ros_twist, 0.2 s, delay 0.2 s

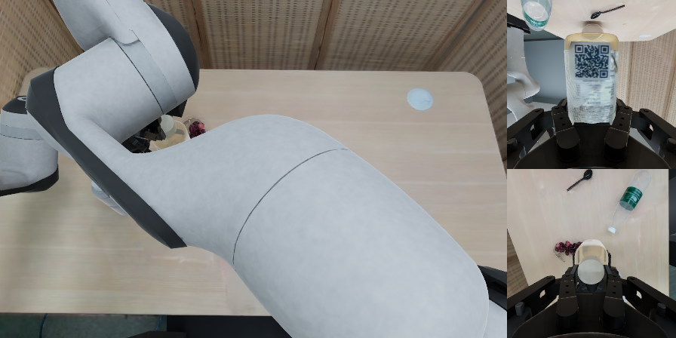R 498 111 316, 1 0 -100, -98 17 -1, 36. L 496 109 223, -16 -99 0, 99 -16 0, 57. Camera 194 -69 894, 35 1 -94, 3 -100 0

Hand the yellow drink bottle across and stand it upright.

right_twist: {linear: {x: 0.003, y: 0.007, z: -0.001}, angular: {x: 0.02, y: -0.02, z: -0.01}}
right_gripper: {position: 0.000}
left_twist: {linear: {x: 0.000, y: 0.000, z: 0.000}, angular: {x: 0.00, y: 0.00, z: 0.00}}
left_gripper: {position: 0.024}
